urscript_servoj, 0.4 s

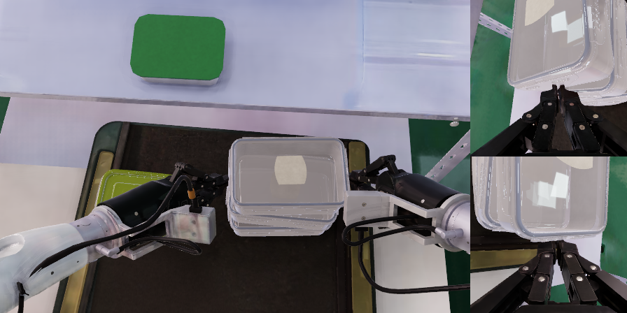R joints 71 -51 -40 82 -114 -62 11, 555 -143 229, 49 42 -77, 81 10 57, 0. L joints -50 55 28 -82 102 43 8, 534 65 220, 58 -62 -53, -73 -10 -68, 0. Camera 228 20 1060, 38 4 -92, 10 -100 0
servoj([1.2364, -0.8913, -0.7043, 1.4346, -1.9852, -1.0809, 0.1951]) # right
rq_move(255) # right
servoj([-0.8712, 0.9523, 0.4950, -1.4259, 1.7732, 0.7583, 0.1367]) # left
rq_move(255) # left

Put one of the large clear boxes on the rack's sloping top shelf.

servoj([1.2944, -0.8422, -0.6594, 1.4277, -1.8153, -1.1561, 0.1159]) # right
servoj([-0.9158, 0.9046, 0.4586, -1.4238, 1.5953, 0.8525, 0.2259]) # left
